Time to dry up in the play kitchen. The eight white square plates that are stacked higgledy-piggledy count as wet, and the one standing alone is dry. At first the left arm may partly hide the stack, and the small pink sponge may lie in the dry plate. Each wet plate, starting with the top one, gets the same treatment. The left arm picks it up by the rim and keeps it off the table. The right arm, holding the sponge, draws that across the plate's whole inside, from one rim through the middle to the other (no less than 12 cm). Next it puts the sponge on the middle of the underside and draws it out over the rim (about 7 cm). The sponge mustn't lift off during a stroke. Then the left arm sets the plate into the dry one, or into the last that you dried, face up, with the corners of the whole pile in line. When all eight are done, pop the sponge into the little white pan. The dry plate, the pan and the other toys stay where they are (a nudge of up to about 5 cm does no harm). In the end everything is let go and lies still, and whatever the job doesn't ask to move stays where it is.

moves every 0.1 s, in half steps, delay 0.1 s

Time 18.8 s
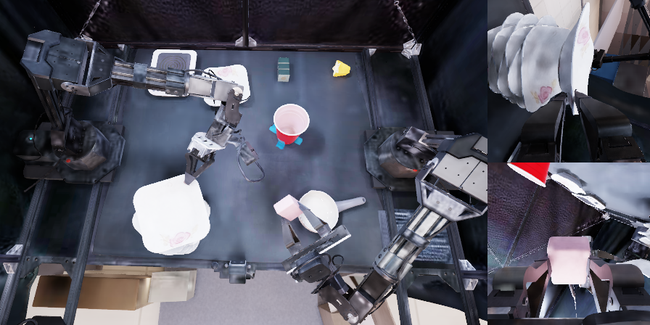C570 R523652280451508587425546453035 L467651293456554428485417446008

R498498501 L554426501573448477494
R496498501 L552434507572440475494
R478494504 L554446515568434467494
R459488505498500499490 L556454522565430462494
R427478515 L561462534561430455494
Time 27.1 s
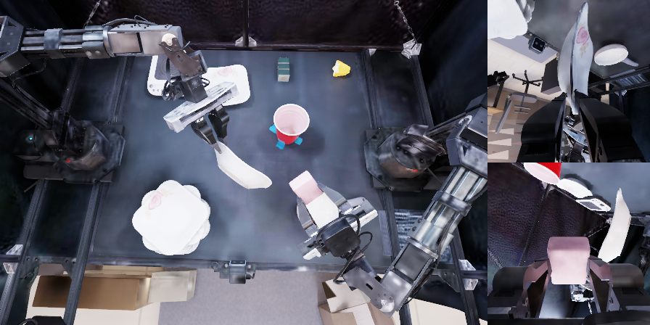C570 R527635288455523586421534449035 L487636308531578445570521569008

R385536540486508504490 L512508547423408545494
R385534544486506504490 L510512553420408546494
R407526540490504505490 L506514552433422539494
R426520535493502504490 L507514550445436532494
R455512520 L506508537465460519494
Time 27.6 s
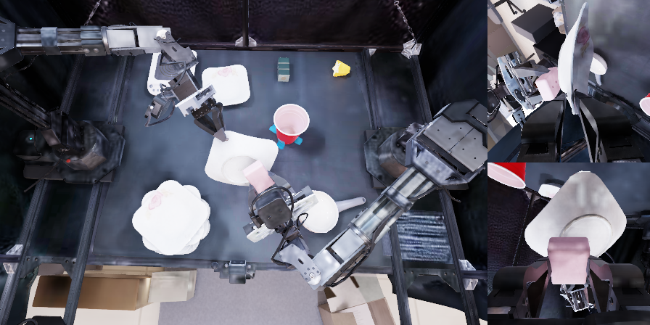C570 R504642296459531586417526451035 L488638314548558434508572569007

R476506510 L502506528480476511494
R491500504 L502504521488486507494
L503504520492490506494
L503502520493492504494
L502502521493492504494
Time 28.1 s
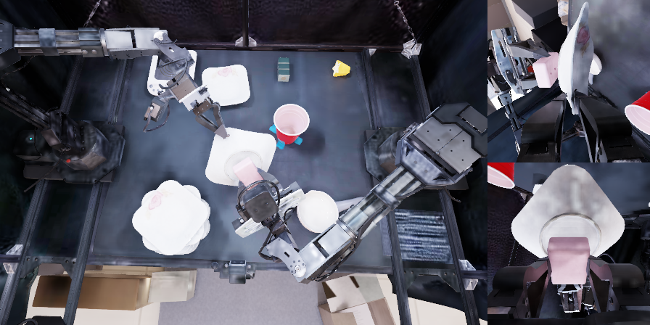C570 R500644298459531585417525451035 L488639316553554434497578562007

L503504520493492504494
L502504515495492505494
L502504509
L501504502
hold
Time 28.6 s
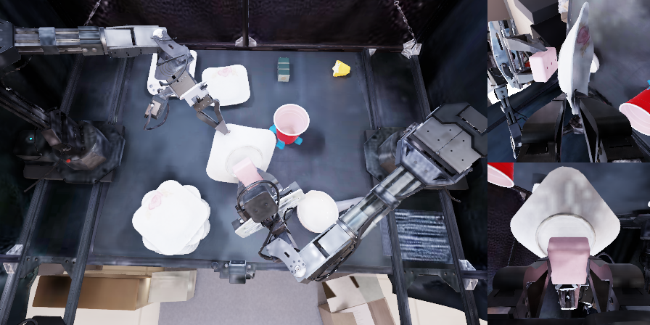C570 R500644297458531585417525450035 L488639318554553435493580560007

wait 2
R499502502503500503490 L499504502
R501504502507500506490 L500504500
R499514512513500512490
R498526522518498516490
R493532533514498510490
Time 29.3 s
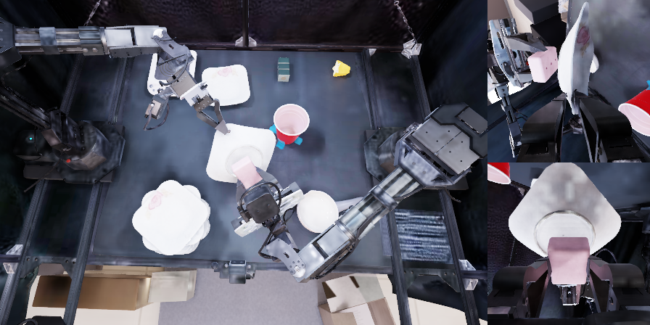C570 R499644299457525587415522451035 L488639318554553435492580559007

R488534540507498504490
R491526537
R496520530
R506512516
R512506516
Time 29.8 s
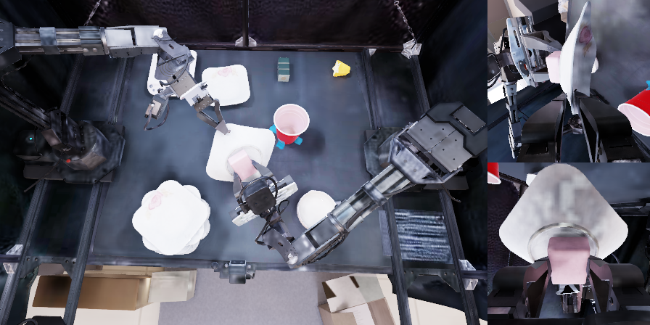C570 R497649304455520587415521451035 L488639319554553435492580559007

R524498519
R533492524
R540488528
R542488527
R545490525
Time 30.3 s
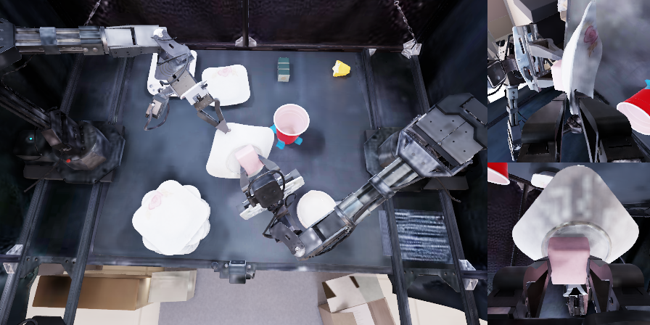C570 R501649308455519587415521451035 L488639319555553436492580559007

R545492525 L499498496
R545492525 L499498496
R545494525 L499500496
R542500535 L499500496
R537508546 L499500496
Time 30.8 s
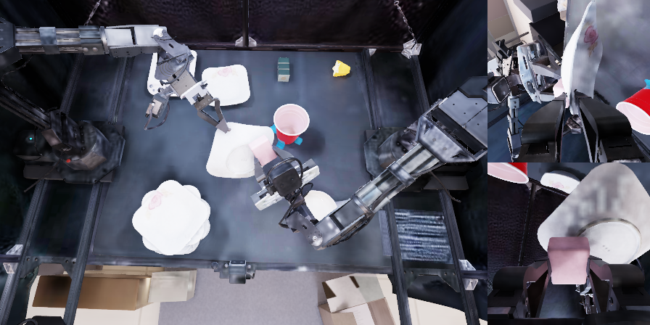C570 R509646313454519587415521451035 L488639319555553436492580559007

R534514555 L499500496
R532516563
R530512556
R527510545
R521506529
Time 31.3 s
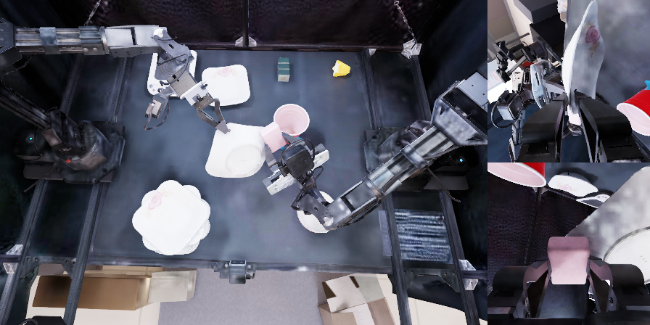C570 R515647322454520586416520450035 L488640319554553435492580559007

R516504515
R518492487 L501498504503500497494
R523484463 L500496508
R533480426502500501490 L494486521513498489494
R538476396503498503490 L490476537522498481494
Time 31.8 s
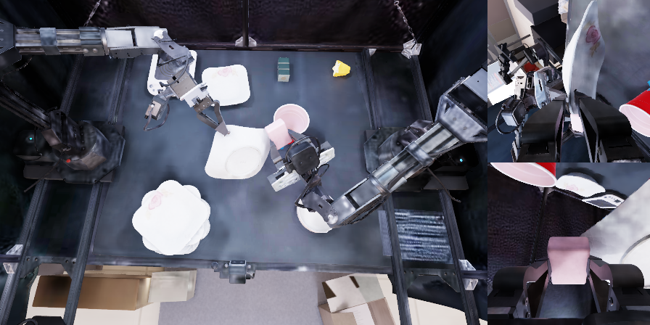C570 R518646321456519588414521453035 L488639318554553435494580560007

R547484385 L483466553535496473494
R553490386504498499490 L481464567544494469494
R545496415 L484468577549490466494
R535500441 L488474578549490466494
R521502471 L493484575551490469494
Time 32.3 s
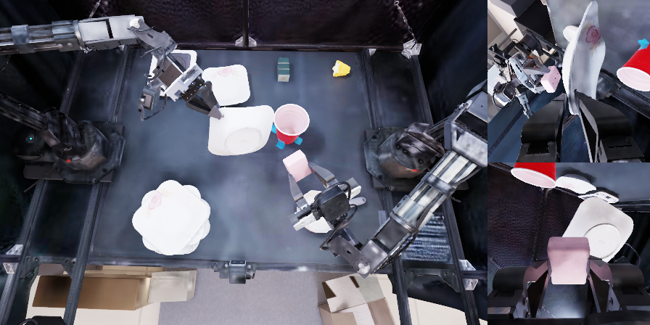C570 R527642300454517587415520452035 L486633327566556450509560579007

R510502486 L498490574552490469494
R507504491 L504498574554490472494
R504504493 L508502575554490472494
R504504493 L511510578555488476494
R506504493 L512516576556488479494
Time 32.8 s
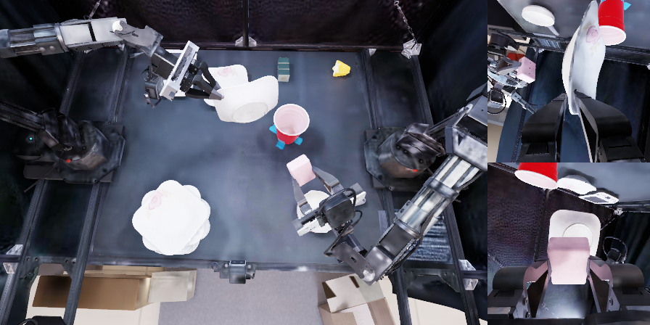C570 R528642298455517588415520452035 L487632339580554473517523596007

R504504495 L513526577559488482494
R504502495 L512534574561488484494
L511546572563488491494
L510560574563486497494
L502578573567486505494
